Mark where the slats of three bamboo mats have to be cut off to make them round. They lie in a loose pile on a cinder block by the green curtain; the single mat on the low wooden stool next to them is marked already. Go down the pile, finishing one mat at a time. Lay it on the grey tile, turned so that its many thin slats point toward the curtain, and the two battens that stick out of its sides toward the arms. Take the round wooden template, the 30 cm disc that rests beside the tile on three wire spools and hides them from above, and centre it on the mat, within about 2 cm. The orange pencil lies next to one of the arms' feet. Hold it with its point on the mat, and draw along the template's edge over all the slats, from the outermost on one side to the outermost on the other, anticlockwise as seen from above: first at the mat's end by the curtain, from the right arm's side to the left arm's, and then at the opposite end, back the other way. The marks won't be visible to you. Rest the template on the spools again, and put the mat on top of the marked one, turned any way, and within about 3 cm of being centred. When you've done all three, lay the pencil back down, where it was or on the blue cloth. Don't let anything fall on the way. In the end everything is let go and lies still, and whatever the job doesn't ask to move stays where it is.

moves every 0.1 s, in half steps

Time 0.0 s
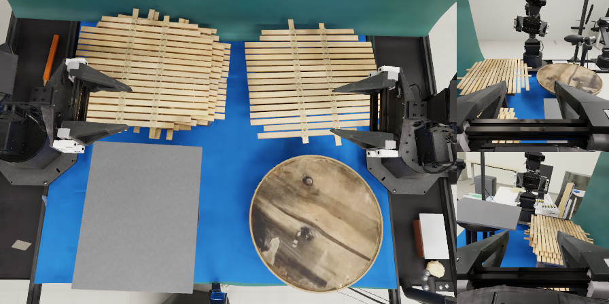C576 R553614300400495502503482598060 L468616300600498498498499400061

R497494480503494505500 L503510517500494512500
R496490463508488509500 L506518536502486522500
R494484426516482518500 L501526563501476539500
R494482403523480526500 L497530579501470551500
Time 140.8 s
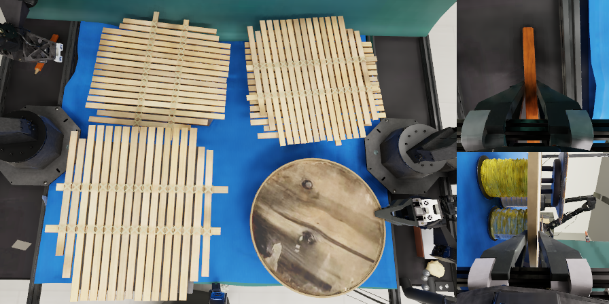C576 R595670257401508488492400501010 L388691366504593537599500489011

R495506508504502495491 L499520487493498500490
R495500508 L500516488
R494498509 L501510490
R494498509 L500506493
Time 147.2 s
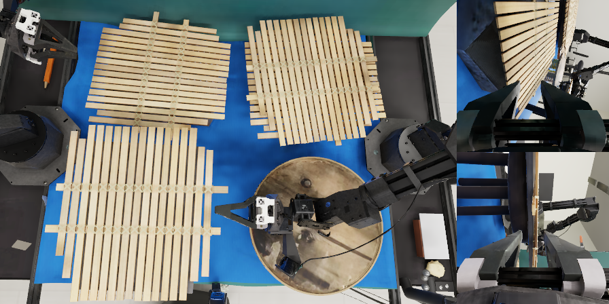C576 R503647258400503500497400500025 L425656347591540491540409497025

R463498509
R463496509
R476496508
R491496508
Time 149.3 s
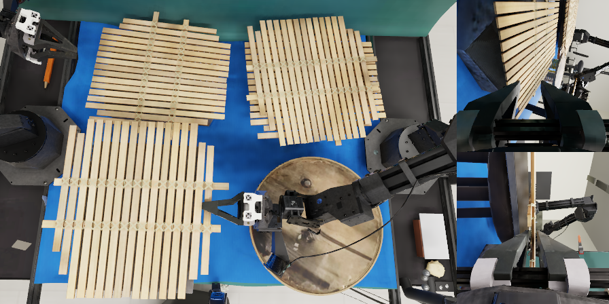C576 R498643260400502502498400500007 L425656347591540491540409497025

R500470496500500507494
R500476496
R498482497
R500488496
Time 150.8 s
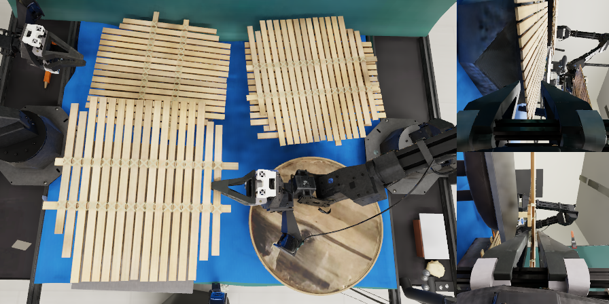C576 R503636272400497501503400501007 L425667348598517489517402496025

R557508641500502493494 L524538490490498469500
R563512640502502492494 L533516489494498483500
R566512638502502492494 L540502485495500491500
R572516632502500492494 L542496484
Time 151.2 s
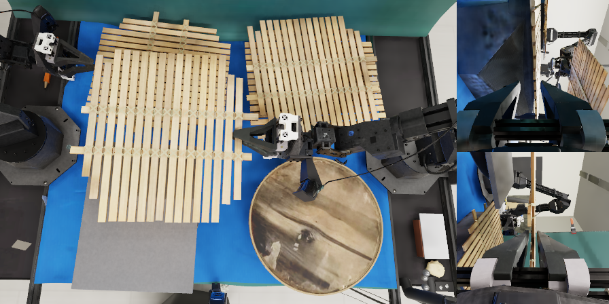C576 R513633296400497501503400501007 L430671349599507491507400498025

R577518629500500493494 L541494482
R586520621501498490494 L526496484
R595522615501498490494 L514496484
R606522606499498491494 L506496487
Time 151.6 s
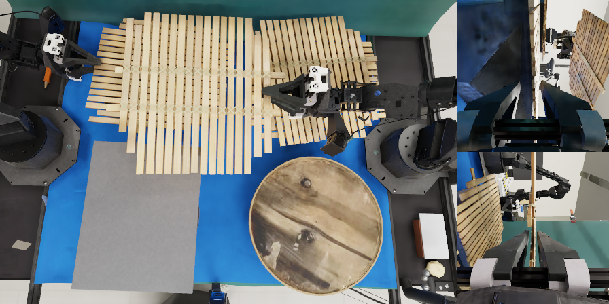C576 R528632317400499499501400499007 L434671348599507491506400498025

R612524598499496491494 L503496486
R618524584499494491494 L503496486497502499475
R624526579496494490494 L503496486497502499475
R629526571494494490494 L503496489500502500488
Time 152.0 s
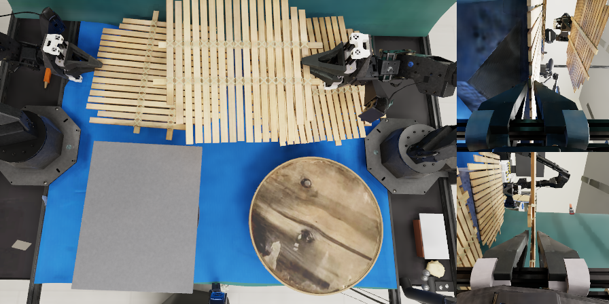C576 R549632332400501495499400496007 L434671348599506491506400499007

R631526567492496491494 L501498490500502500495
R635528558490496492494 L502498492500502500495
R635526551490494495494 L501498494500502500495
R634530537490494495494 L501498494
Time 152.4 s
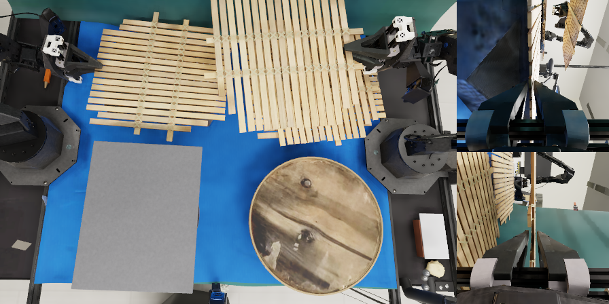C576 R572635341401507491494400495007 L434671347599506491506400499007

R632534524490496495494
R604546513490498495494
R578554508490500495494
R547562504490500495494
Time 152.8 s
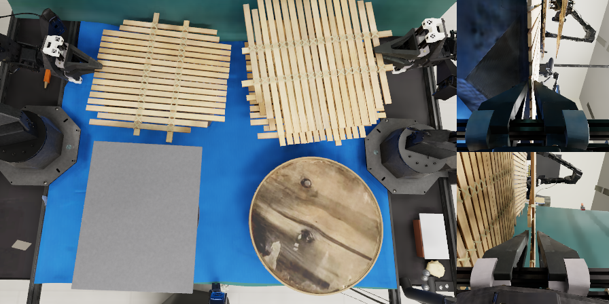C576 R590641343401512489488401495007 L434671347599506490506400499007

R534566505490502495494
R522570505490504492531
R518572506491504489531
R507556503494504468523
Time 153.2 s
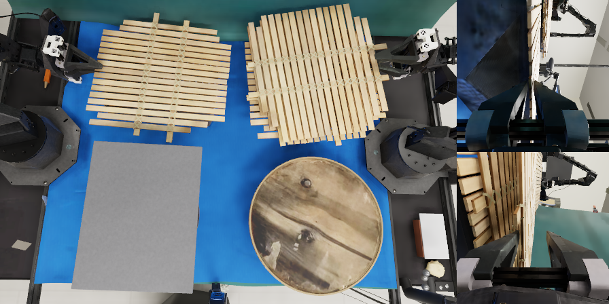C576 R594651344403521488480402495034 L434671347599506490506400499007

R499538498496506448505
R492524498502506431500
R489522497502504423500
R490520499503502430500
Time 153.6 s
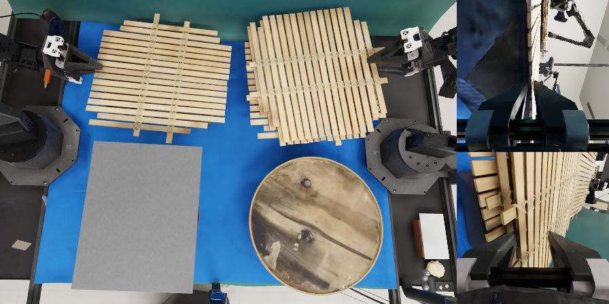C576 R593655344420560492441420493036 L434671346599506490506400499007

R491520501503502437500
R507518503503502458500
R521518503500502477500
R533512508495504489500
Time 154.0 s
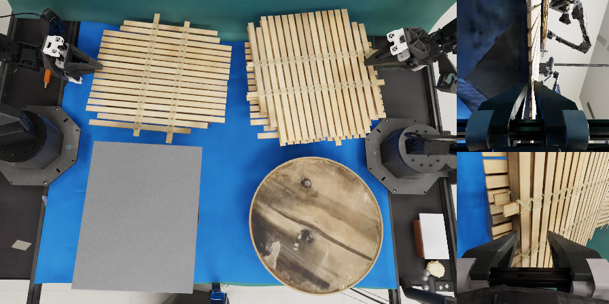C576 R595656344438578494423438488036 L434671346599506490506400499007

R536506508492504495500
R530476507491504508500 L499478503499500494495
R524450504490504518500 L499456503498498485495
R517448504491504520500 L503422505499498484495
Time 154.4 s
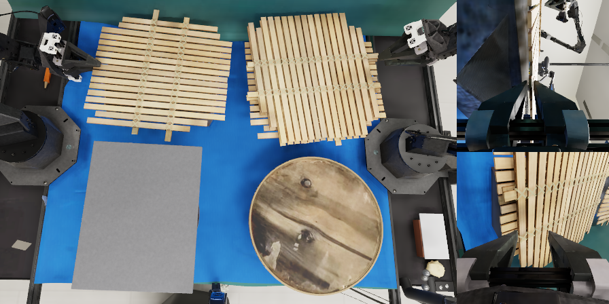C576 R600649344435576494425435490036 L434666347599502490502400500007

R509456504493502519500 L507398507499498487495
R503480505493502511500 L511386507499500491495
R501496506493502507500 L515384502
R500506507493504504500 L514408500
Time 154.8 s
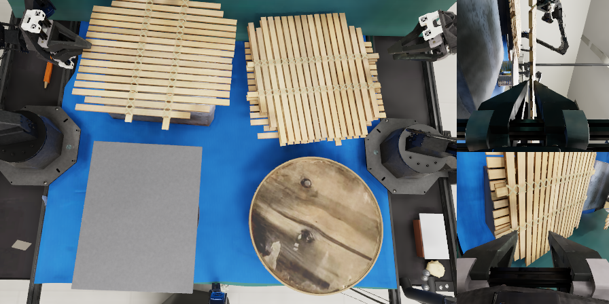C576 R601644344432573493428432490036 L436647347599497490498400501007

R499510506493504504500 L511432503
R499512506491504505500 L505462509
R499512506491504505500 L502480511
R500510504493504504500 L500492512
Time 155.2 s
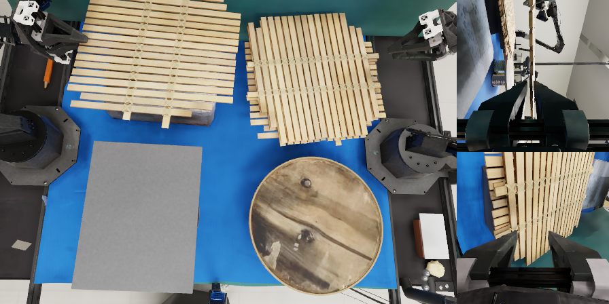C576 R601644345431572493429431491036 L437641346599497489497400501007

R499508503 L500494514
R500506500 L500494514
R499506498 L500494514
R500504496 L499496510
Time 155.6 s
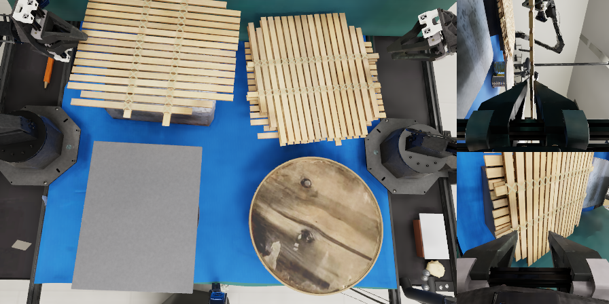C576 R601645345430571493429430493036 L437640347599497490497400500007

L500500507
hold
hold
hold
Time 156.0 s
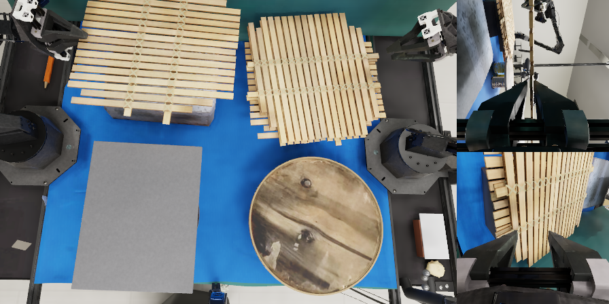C576 R601645345430571493429430493036 L437640347599497490497400500007

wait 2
R480494494501500509492 L504498491501514502495
R460488485499502517492 L506496480501528502495
R427476473498502534494 L509492461501552502495
R401468462497502544500 L511490453500566504495
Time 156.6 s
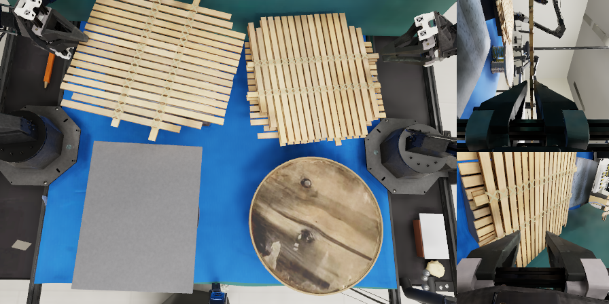C576 R593642342421561494439421495029 L439639344595498470498400500007

R382462453496504554500 L515490444502576503495
R372458450496506559500 L518492442502578503495
R370456446495506560500 L523494439502578503495
R371454443495506560500 L527494437502580503495
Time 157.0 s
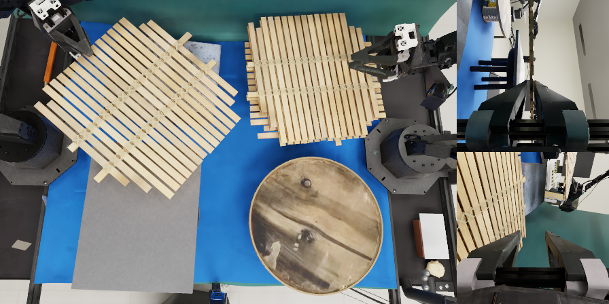C576 R571635334405530496470405497029 L443638334572500430500400500007

R385458435494506555500 L536496433501578502495
R394464424491508550500 L543498429500578500495
R420474416493510537500 L553504418500576500495
R440482408492510526500 L559508409503574501495
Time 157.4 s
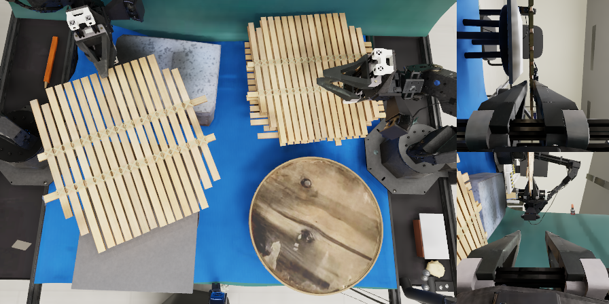C576 R553630320400502499498400496029 L452638321532500405500400500007

R468492410491510512500 L565512403503560501495
R485500411490508504500 L565516403502546499495
R498504424489508497500 L562516410502532499495
R503506432488506496500 L561518415502524499495
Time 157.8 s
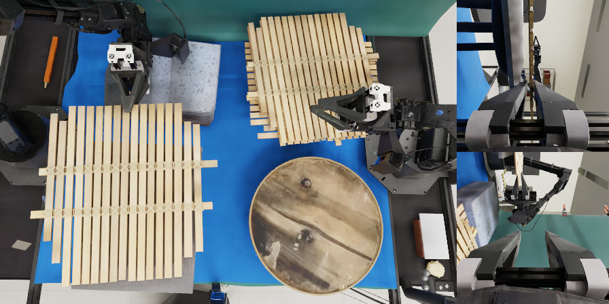C576 R550629305400498504502400495029 L463641304504500400501400500007

R504506460488504496500 L538510448502512499495
R507506465490504495500 L525512468502506499495
R511504468493508497500 L518514480502504499495
R515508448493506497500 L514522482
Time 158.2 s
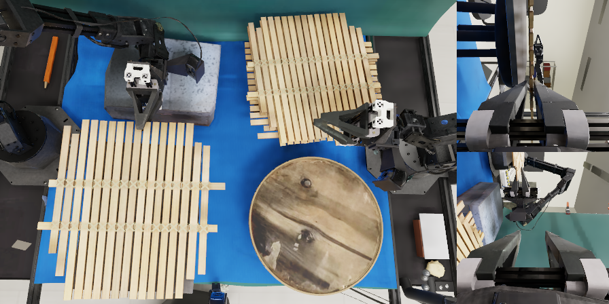C576 R552630298400501508499400496029 L468644297498500400502400500007

R520512445491510496500 L508524483
R530514453490516495500 L505516492
R536520456491518494500 L502506499
R549524461495524496500 L500502500503498498519
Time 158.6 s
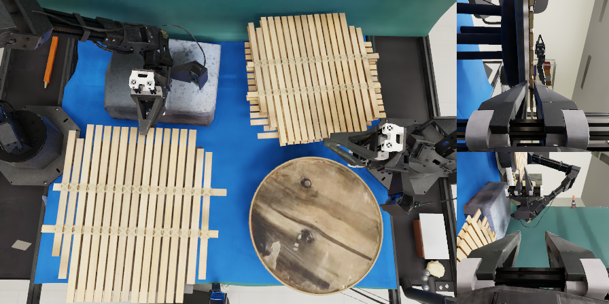C576 R558633290402505517496400501029 L469647296497500400501400500008

R559524466498528497500 L500500500505498497519
R579526472500532500500 L498500501503498498514
R592528478498536501500
R601532477500532504500 L497500518
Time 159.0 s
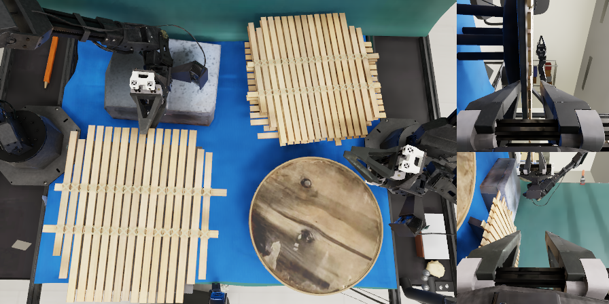C576 R572640287407507537493400503028 L469647296497500400501400499024

R606538477501526506500 L497502537
R596540473503512508500 L501488547514500496500
R587540470504500510500 L502474548525500499500
R577542464502484511500 L500446535546500498500
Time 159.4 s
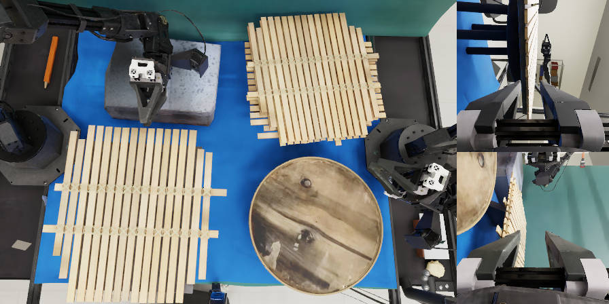C576 R588648282410503543497400501028 L469645302497510401502401490024

R572544460501472513500 L500424523559500496500
R565548453501460513500 L501430516555500494500
R561550450502454511500 L501446509543500494500
R552548444500452504500 L500470504526500496500
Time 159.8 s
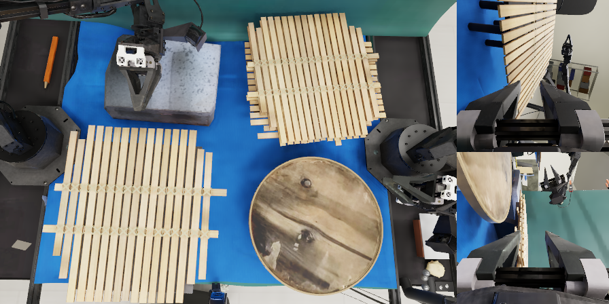C576 R599657274402496522504400499028 L469634305497537407500407463024

R546546441500454500500 L503484501512500497500
R529538437497458488500 L504494502
R519532432498462478500 L504496502
R509524435497468476500 L503496501
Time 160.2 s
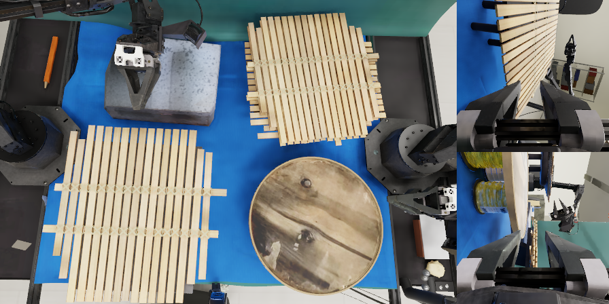C576 R604664264400503499497400498028 L469633305497539408500408461024

R506518442497474476500 L503496501
R505508462496484486500 L503496501
R503502479496492493500
R503500489496496498500
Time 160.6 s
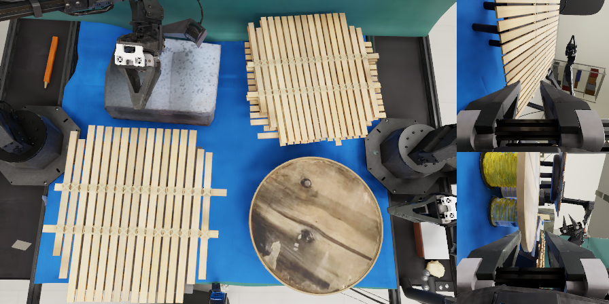C576 R604666259401511491489401498028 L469633305498540409500408460024

R502498492
R501498494
R501498494
R501498494
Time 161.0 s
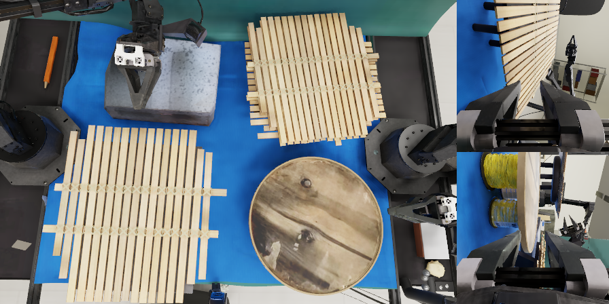C576 R605666259401511490489401498028 L469633305498541409499409459024

hold
hold
hold
hold
R487514498500500496505 L488500515511490503500
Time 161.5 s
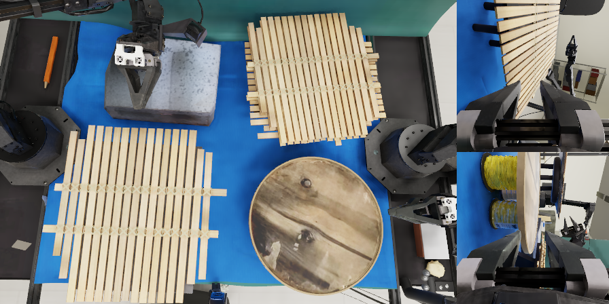C576 R604666258401512489488401499029 L469633306498542409500409458024

R477528498500500488505 L476500529519482505500
R462528500501500494500 L454504555534464509500
R456520501504500502500 L437510572544452515500
R454510502504500510500 L410514591558434521500
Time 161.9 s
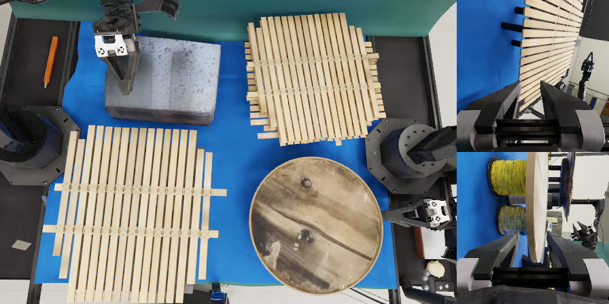C576 R599670256402515489485401501033 L461632315514562423515421440024

R455508504504500510500 L393520601564424524500
R471504506505500509500 L377522602567416524500
R484502508505500504500 L370522597565412526500
R493500507 L359524587563412527500
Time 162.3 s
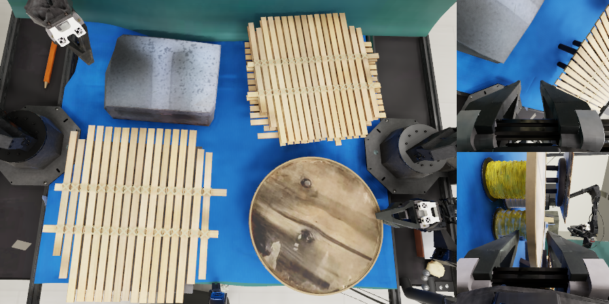C576 R595671256401512489488401501033 L440632332534589468558454433024

R495500508 L352526580559412527500
R496500509504500502467 L361542579546420528515
R495500510504500502467 L370558583534426528515
R497500507504500502481 L393580585517442527508
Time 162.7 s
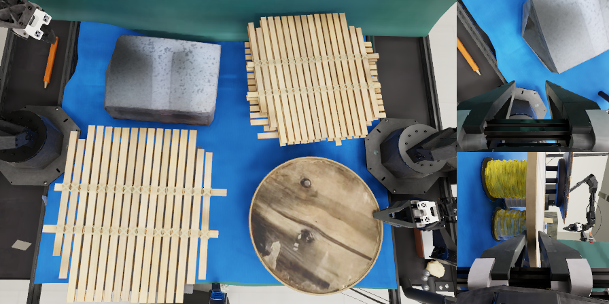C576 R595671256401511489489401500010 L419636344527596508587479455037

R498500504503500501491 L407594586504452526500
R498498504501500502491 L421610577490464522500
R499500503501500502491 L426620567482470520500
R499480503500500514491 L424628552478474518500
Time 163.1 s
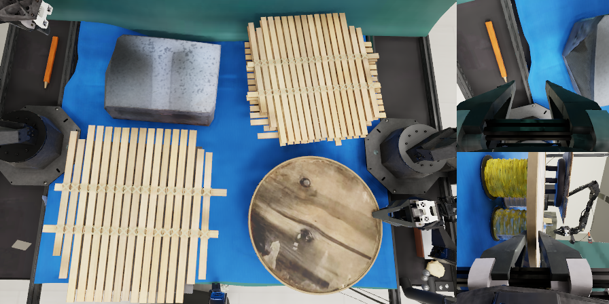C576 R594670257401510489490401499010 L404653359511598514597492479037

R498462501498502527491 L422632537476478517500
R500450500496500535491 L426624520479482515500
R502450496496500535491 L431614507480484513500
R504468495495500522491 L447588498483490511500
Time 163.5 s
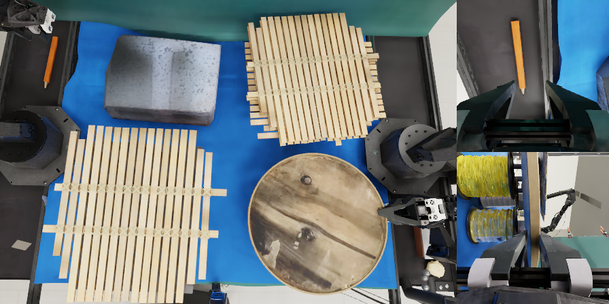C576 R594664258401493489507400500010 L393670365503600506599498490037

R504482495496500512491 L459570490485494507500
R502494496 L475546487489496505500
R502496496 L487530487492498503500
R502496496 L492520486492498503500
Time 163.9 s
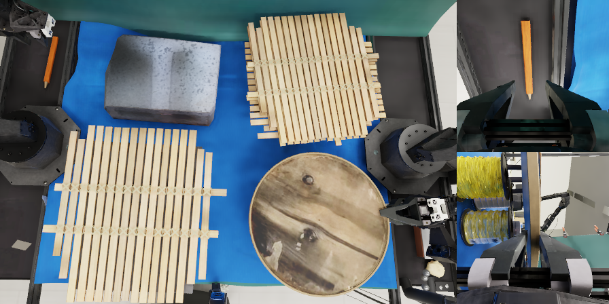C576 R594663258401490489510401500010 L390675365501600503600499492037

R502496496 L493518485492500503500
R501496497 L493518488494500501500
L494518487494498501500
L494512490
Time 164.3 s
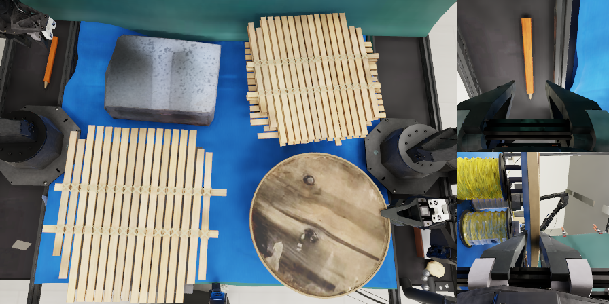C576 R594662257401489490511401501010 L390677364500600502600500492037

L496508493
L498504497
hold
hold
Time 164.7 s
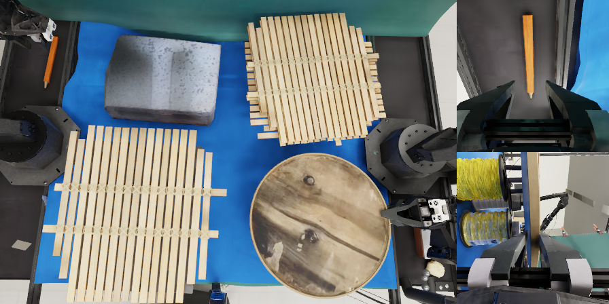C576 R594662257401489489511401501010 L389678363500600500600500493037

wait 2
R501488506499490506491 L498520504
R503474512497482514491 L498542508
R494458518500482519491 L497560514500498500500
R482448520503488520491 L498568515
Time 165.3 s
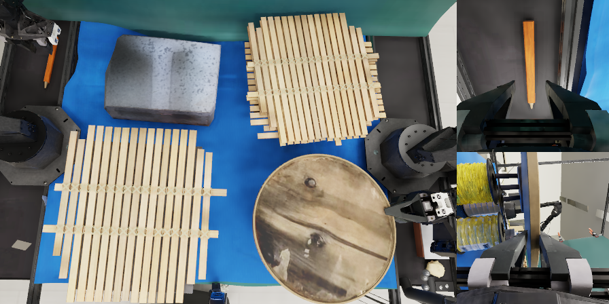C576 R594658258403482482517402506010 L389685365500600500600500493037

R467442523503500512491 L497556511500498500500
R458442524501510506491 L498542508
R449444524502518503491 L499532503
R447444521503520501491 L500528500
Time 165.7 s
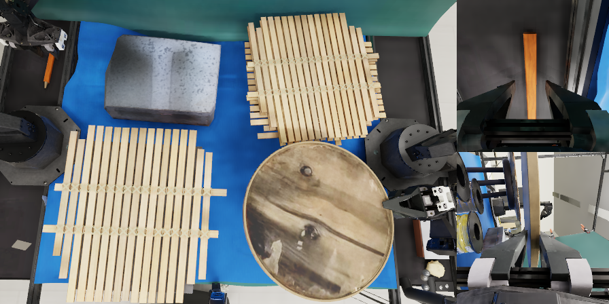C576 R587648261403479488521402505010 L388693366500600500600500494038

R448446518503522498491 L500516500
R447448514503522498491 L500506500
R445454510501520497491
R445456506500520496491
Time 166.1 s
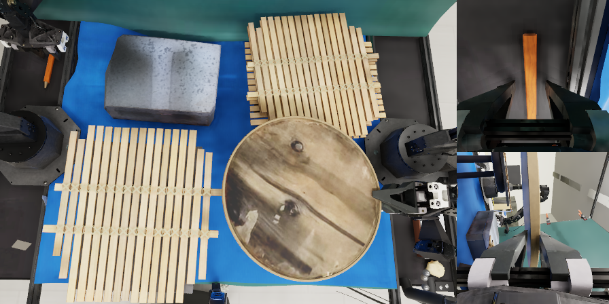C576 R579640266402480501520402500010 L388695366500600500600500494038

R433460499499520494491
R424460495499522494491
R411470494499520494491 L500500500500498500463
R403478492497516492491 L500500500500498500463
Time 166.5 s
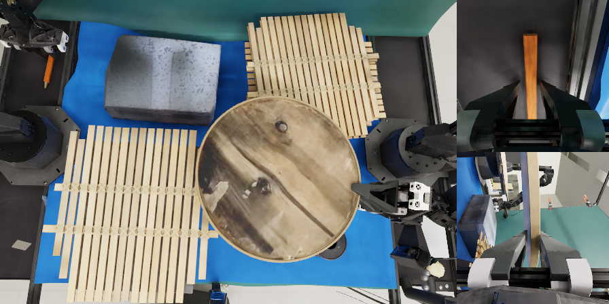C576 R564634269403485519515401497010 L388695366500600500600500494019

R397484486497510495491 L502500499500500500476
R392488482498506497491 L500500500500500500489
R386492479 L502500499500500500489
R381492479501498497491 L500500500500500500489
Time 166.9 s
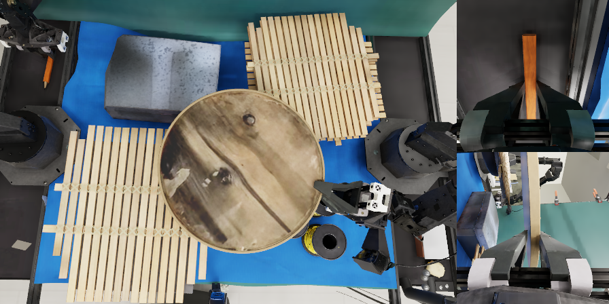C576 R546634269404488527511401497010 L388695366500600500600500494013

R377492480
R376492478500492500491
R377494475498490501491 L501482497
R379494472498488501491 L500462493
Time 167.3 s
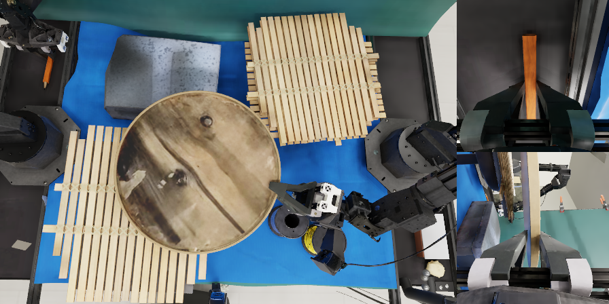C576 R528635269404491526509400497010 L388694366500600499600500494013

R391494464499486503491 L500438493
R404494458498484504491 L500426493
R417496446498478504491 L498430497
R423498437499474506491 L499438503
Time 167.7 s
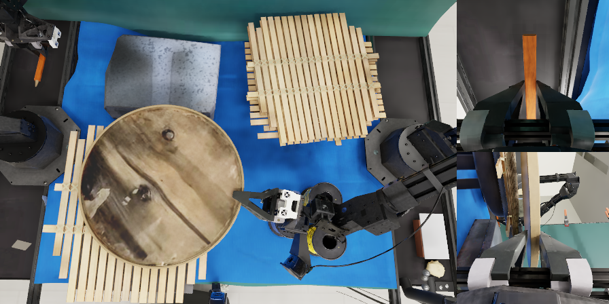C576 R510638264402492518508400498010 L388684362500600497600500494013

R437496440499476506491 L498460508
R448490447499480506491 L498476513
R468484463499486506491 L498484513
R481478477499492506491 L498486515
